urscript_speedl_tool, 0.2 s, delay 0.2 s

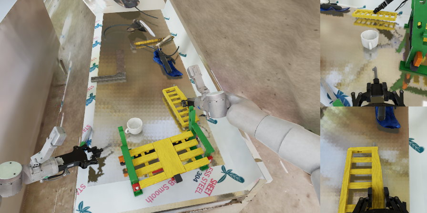R 121 655 647, -28 64 71, 93 0 36, 23. L -238 654 382, 70 42 58, 64 0 -77, 23. Camera 694, 0 73 68, 100 0 0

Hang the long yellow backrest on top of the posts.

speedl(in_tool([0.001, -0.001, 0.000, 0.00, 0.00, 0.00]), a=5) # right
rq_move(255) # right
speedl(in_tool([0.000, 0.000, 0.000, 0.00, 0.00, 0.00]), a=5) # left
rq_move(255) # left
